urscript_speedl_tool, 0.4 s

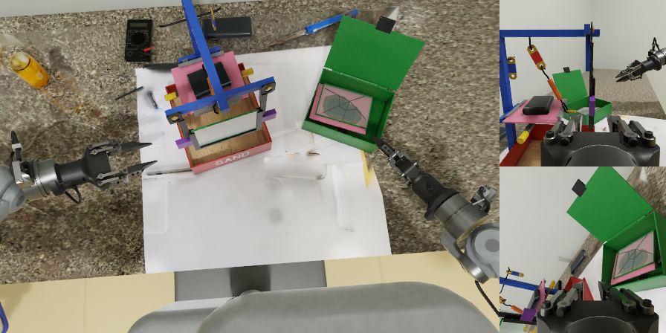R 277 847 264, -51 37 78, 52 85 -7, 25. L -205 805 226, 93 17 32, 33 -2 -95, 39. Camera 1044, 0 97 24, 100 0 0

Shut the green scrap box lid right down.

speedl(in_tool([0.109, -0.016, 0.050, 0.01, -0.15, -0.46]), a=5) # right
rq_move(182) # right
speedl(in_tool([0.000, 0.000, 0.000, 0.00, 0.00, 0.00]), a=5) # left
rq_move(140) # left
